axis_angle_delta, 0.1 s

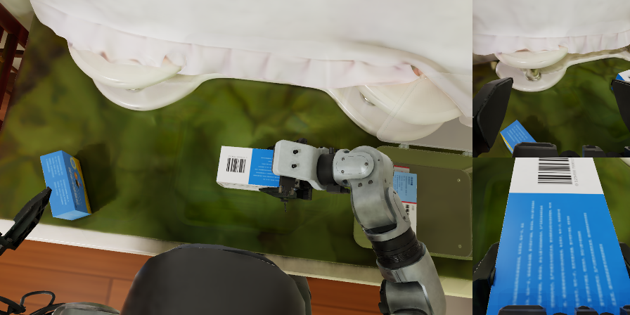R 252 -24 86, -1 76 -65, 100 2 1, 58. L 154 286 251, 91 -33 -25, -33 -94 7, 82. Camera 121 7 702, 23 4 -97, 17 -99 0

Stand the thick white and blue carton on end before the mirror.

right position: 2.9 -3.0 1.7; rotation: -0.98 0.04 0.19 23.4; gripper: 5.0
